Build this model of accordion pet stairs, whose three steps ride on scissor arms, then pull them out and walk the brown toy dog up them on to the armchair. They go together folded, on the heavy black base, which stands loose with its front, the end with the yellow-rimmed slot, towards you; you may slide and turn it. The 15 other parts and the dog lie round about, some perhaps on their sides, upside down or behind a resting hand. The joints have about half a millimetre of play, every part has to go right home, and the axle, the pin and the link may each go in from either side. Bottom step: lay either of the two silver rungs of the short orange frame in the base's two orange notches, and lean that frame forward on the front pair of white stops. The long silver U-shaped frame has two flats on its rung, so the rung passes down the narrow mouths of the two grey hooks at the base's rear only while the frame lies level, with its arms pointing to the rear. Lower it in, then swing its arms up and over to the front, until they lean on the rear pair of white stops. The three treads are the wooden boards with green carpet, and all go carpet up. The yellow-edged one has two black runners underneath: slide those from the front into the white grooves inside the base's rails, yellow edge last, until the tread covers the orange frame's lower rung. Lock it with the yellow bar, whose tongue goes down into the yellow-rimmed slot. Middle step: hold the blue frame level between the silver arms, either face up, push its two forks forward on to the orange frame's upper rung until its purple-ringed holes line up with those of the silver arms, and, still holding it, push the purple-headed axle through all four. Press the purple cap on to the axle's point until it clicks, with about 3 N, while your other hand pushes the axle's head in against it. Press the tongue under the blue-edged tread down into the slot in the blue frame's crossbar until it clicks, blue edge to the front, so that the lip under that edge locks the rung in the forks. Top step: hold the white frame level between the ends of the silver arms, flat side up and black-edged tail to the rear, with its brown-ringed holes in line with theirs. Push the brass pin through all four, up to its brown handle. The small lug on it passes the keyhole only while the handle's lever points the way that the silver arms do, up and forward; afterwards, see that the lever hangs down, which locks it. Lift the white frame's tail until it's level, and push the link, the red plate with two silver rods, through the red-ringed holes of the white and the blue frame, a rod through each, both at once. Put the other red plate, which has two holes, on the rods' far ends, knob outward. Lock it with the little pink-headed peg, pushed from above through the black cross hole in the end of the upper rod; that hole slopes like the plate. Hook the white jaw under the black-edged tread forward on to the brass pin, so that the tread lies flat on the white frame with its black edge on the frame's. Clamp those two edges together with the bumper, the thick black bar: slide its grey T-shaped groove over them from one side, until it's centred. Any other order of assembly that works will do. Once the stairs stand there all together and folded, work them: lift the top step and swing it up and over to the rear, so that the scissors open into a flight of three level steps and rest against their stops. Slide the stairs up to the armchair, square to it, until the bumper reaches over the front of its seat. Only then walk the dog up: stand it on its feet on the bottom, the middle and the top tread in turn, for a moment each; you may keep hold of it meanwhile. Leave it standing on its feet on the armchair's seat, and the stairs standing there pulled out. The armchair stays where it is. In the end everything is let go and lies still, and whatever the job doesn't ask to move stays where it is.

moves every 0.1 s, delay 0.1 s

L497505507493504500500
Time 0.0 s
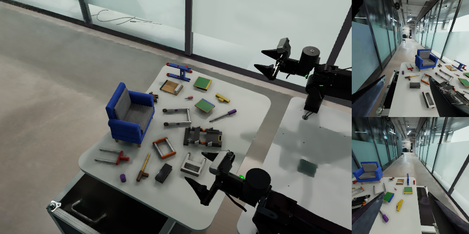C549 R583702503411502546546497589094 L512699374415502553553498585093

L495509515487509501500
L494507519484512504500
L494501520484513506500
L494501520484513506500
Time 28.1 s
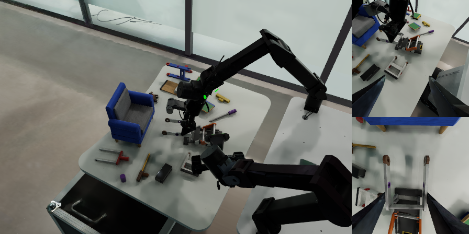C549 R510749451462592489511517598085 L531729403493564576600501509093

R500507501
R500507501
R500505500
R500503500
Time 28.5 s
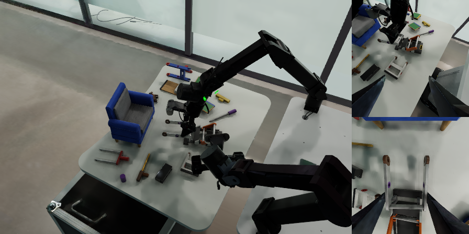C549 R510751451462592489511517598085 L531729403493564576600501509093

R500502499
R500502498
R499502496
R499502495
R499502494
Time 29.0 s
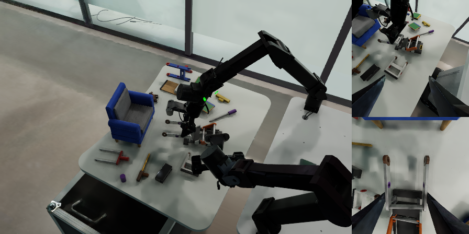C549 R510751451462592490512516598085 L531729403493564576600501509093

R499501492
R499501493
R499501495
R499500497500500500490
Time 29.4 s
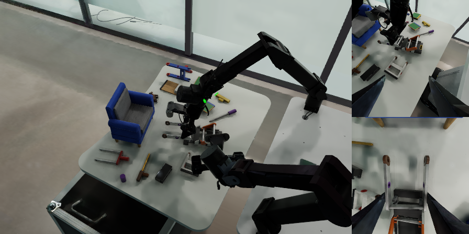C549 R510752449462592490512516598085 L531729403493564576600501509093

R499500497501500500490
R500501497504500500490
R500502497506500499490
R499503498507500499490
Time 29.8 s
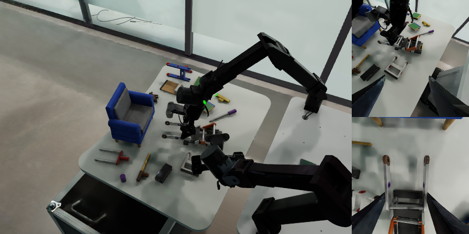C549 R510752449462592493512512599085 L531729403493564576600501509093

R500504499507500499490
R500505500506500499490
R500507501506500499490
R500509501505500499490
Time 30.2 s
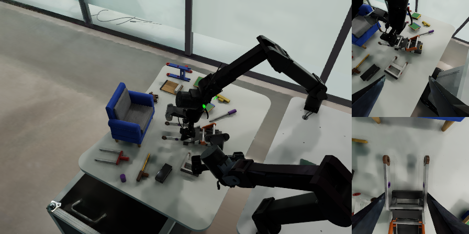C549 R510753449463593500512504599085 L531729403493564576600501509093

R500500500500500500490
R500500500500500500490
hold
hold
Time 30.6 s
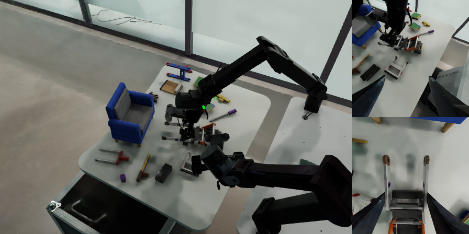C549 R509753449463593501511503599085 L531729403493564576600501509093

hold
R500499500502499500490
R500497500503499499490
R501494501498499500490
R502491503492499501490
R501488504488499501490
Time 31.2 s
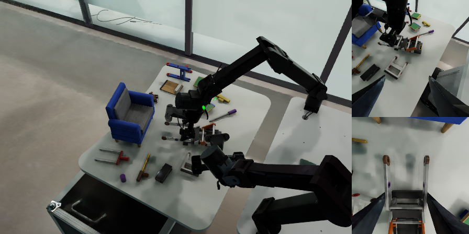C549 R509752449463593501511504599085 L531729403493564576600501509093

R501486504488499501490
R500489502493499502490
R499492498496498502490
R499495497
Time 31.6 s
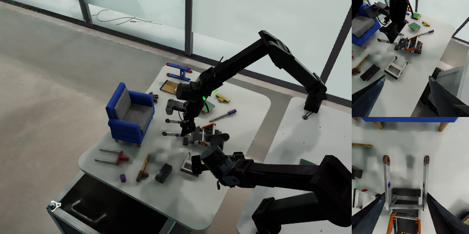C549 R510750451463592490512516598085 L531729403493564576600501509093

R499495498
R499495500
R499495500
R499496500
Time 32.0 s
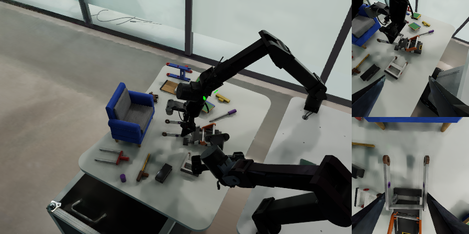C549 R510750450462592489511517598085 L531729403493564576600501509093

R500498500
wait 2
R499501500
R500504500
R499505500
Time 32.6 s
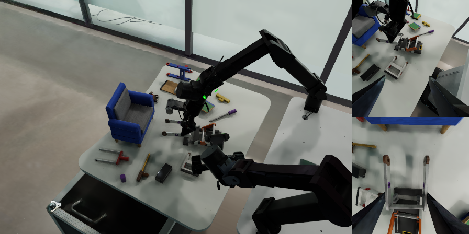C549 R510749450462592488510517598085 L531729403493564576600501509093

R500507500
R500509500
R501510500
R501509500
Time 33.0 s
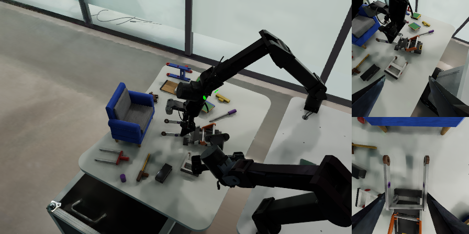C549 R509750450461591488510517598085 L531729403493564576600501509093

R501508500
R501507499
R501506498
R501506496
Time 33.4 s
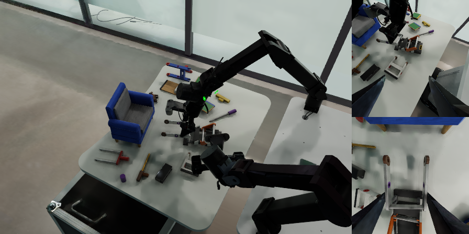C549 R509750450461591488510517598085 L531729403493564576600501509093

R501506495
R500505495
R500504495
R500504497
R501505497
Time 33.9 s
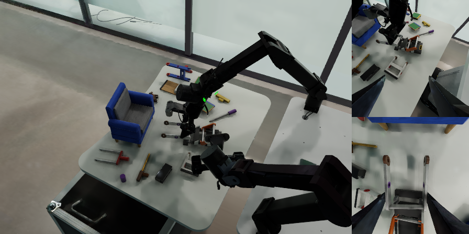C549 R509751449461591488509517598085 L531729403493564576600501509093

R501505497502501499490
R501505497503501498490
R501506497505501498490
R502507497506501498490
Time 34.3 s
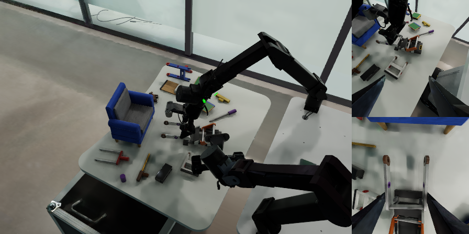C549 R509751449461592491510514599085 L531729403493564576600501509093

R502508498507501498490
R502509498507501498490
R503511499507501497490
R503512500507501497490
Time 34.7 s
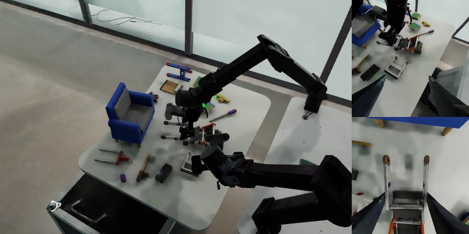C549 R508752449462592499510505599085 L531729403493564576600501509093

R503514501504501498490
R503515501
R500500500500500500490
hold
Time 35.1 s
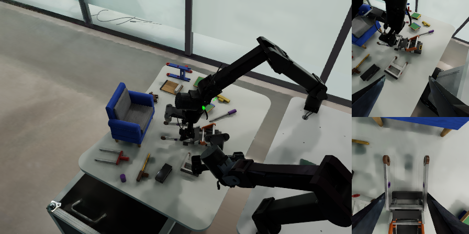C549 R508752448462592503510501599085 L531729403493564576600501509093

R501502500
R501502500
R502501500
R504499501500501498490
R504496502496501498490
R503494503491500499490
R501492504488500501490
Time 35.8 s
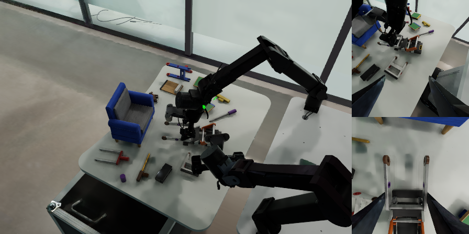C549 R510751448463593500510504599085 L531729403493564576600501509093

R500492504488500502490
R500495502493500501490
R499498498497500501490
R500500497
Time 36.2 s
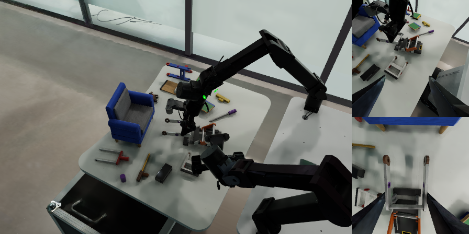C549 R510749451462592489511516598085 L531729403493564576600501509093

R500500498
hold
hold
R500502498
R500505499
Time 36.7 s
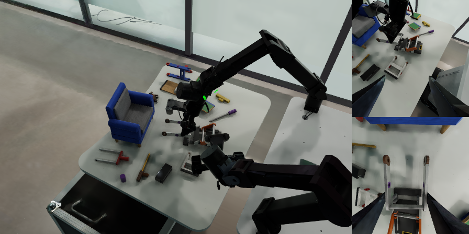C549 R510749450462592489511516598085 L531729403493564576600501509093

R501508499
R501509499500499500490
R501508500
R501507500
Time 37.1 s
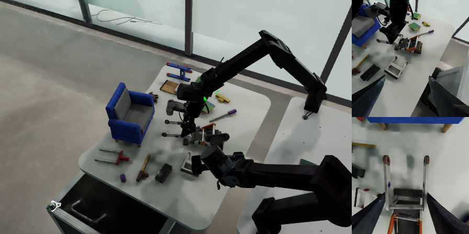C549 R509750450461591488510517598085 L531729403493564576600501509093

R501506499
R501506497
R501507496
R501506496
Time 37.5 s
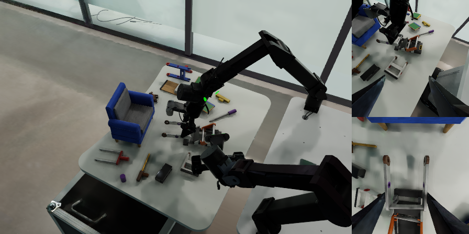C549 R509750449461591488510517598085 L531729403493564576600501509093

R500505497
R500505496
R501505496
R502505496
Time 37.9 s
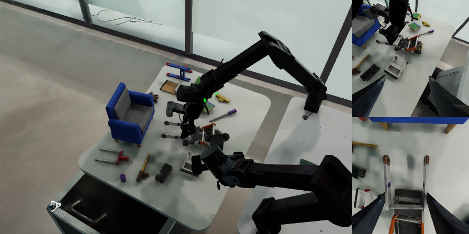C549 R509751448460591489509516598085 L531729403493564576600501509093

R502505497500500498490
R502506497502500498490
R502507496504500498490
R502508497506501498490
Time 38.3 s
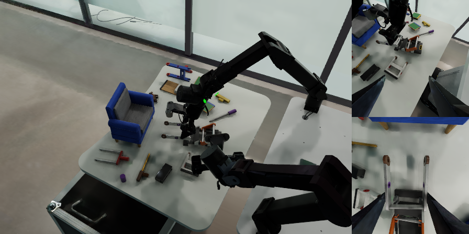C549 R509751448461591491509514599085 L531729403493564576600501509093

R502508498507501498490
R502508499507500497490
R503509500507500497490
R503511501507500498490
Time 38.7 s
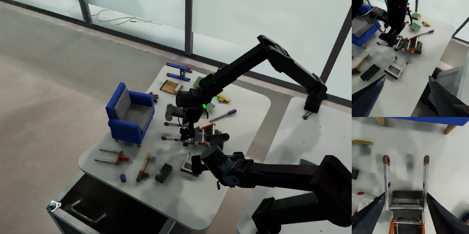C549 R509752448462592499510506599085 L531729403493564576600501509093

R502512502505500498490
R500513503
R500500500500500500490
R500500500
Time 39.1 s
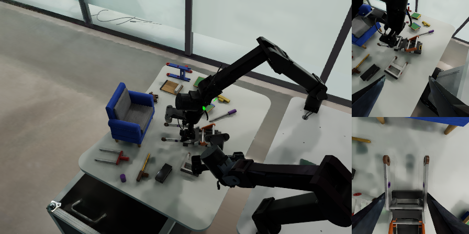C549 R509753447462593501509502600085 L531729403493564576600501509093

R501502500
R500502501
R501500501502499499490
R501498501503499499490
R501495502498499499490
R501493503492499500490
